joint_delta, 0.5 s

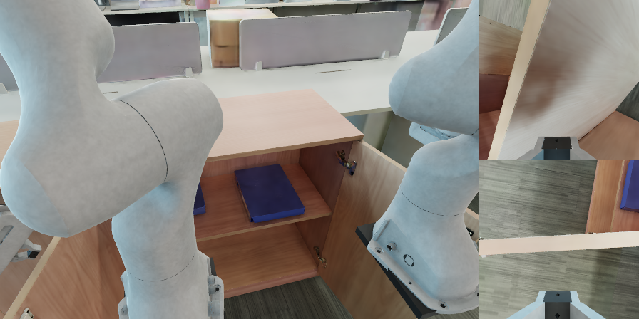R joints -42 28 -15 -137 -152 196 43, 211 -507 438, 2 -2 -100, 99 16 2, 0. L joints 39 42 23 -129 -55 119 -44, 212 558 373, 23 -63 -74, -25 70 -67, 0. Camera -304 201 941, 78 -20 -59, -24 -97 0

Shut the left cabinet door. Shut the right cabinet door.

R436599576518532429460500 L495491496478491512508500
